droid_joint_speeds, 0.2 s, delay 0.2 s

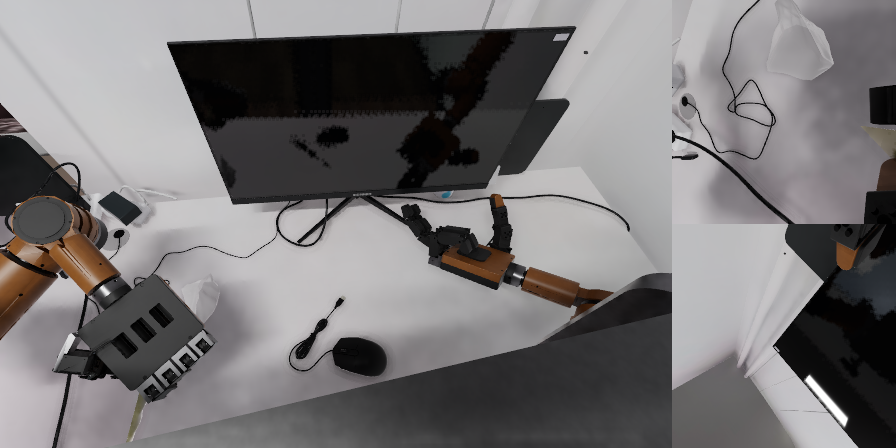R joints 60 -96 71 97 -18 8 37, 482 -402 145, 71 -28 65, -32 -94 -6, 150, tips -95 -46 167, -183 -206 115, -159 -230 112, -37 -90 43, -19 -109 34. L joints -103 -66 -76 100 -97 -105 -92, 279 278 76, 16 35 -92, -24 -89 -38, 3, tips -96 83 139, -82 93 135, -46 89 122, -37 91 42, -19 109 35. Torso joints 500. Base. Head -12 55. Camera 96 -13 705, 56 -12 -82, -21 -98 0

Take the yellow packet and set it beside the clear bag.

[-0.01, -0.22, 0.18, 0.00, -0.01, -0.03, -0.05, 0.00, 0.000, 0.000, 0.000, 0.000, 0.000, 0.000, 0.000, 0.000, 0.000, 0.000, 0.000, 0.000, 0.000, 0.000, 0.000, 0.00, 0.00, 0.00, 0.00, 0.00, 0.00, 0.00, 0.99, 0.000, 0.000, 0.000, 0.000, 0.000, 0.000, 0.000, 0.000, 0.000, 0.000, 0.000, 0.000, 0.000, 0.000, 0.000, 0.000, 0.000, 0.000, 0.00, 0.00, 0.00]
